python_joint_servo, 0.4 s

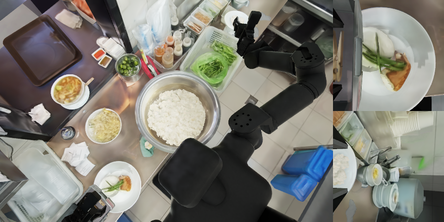R joints -52 -110 96 -99 -112 -33 -36, 298 -820 259, 48 -83 -27, -87 -50 0, 60. L joints 52 71 37 -124 0 17 -76, 287 387 122, -1 -28 -96, -100 3 0, 82. Camera 163 8 1059, 16 -19 -97, -77 -63 0
right.servo_j([-0.916, -1.917, 1.682, -1.735, -1.959, -0.571, -0.632])
right.gripper.move(0.060)
left.servo_j([0.904, 1.239, 0.644, -2.172, -0.006, 0.291, -1.319])
left.gripper.move(0.082)

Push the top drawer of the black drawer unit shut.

left.servo_j([0.880, 1.196, 0.802, -2.253, 0.017, 0.351, -1.497])
left.gripper.move(0.081)
